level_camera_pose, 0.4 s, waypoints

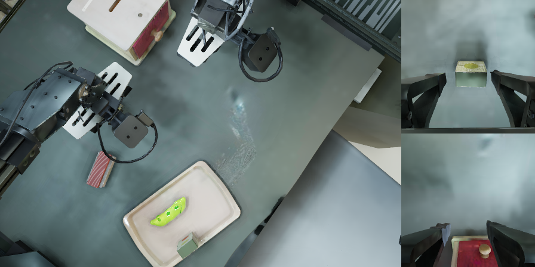R 4 620 233, -8 100 5, -60 0 -80, 45. L -194 690 117, 1 100 1, -64 2 -77, 55. Camera 727, -1 100 8, 100 1 0
R501655308492600505440500420045 L452672279501600501436502423055

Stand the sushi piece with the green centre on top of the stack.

R501655308492600505440499420045 L451674279501600500437501423056
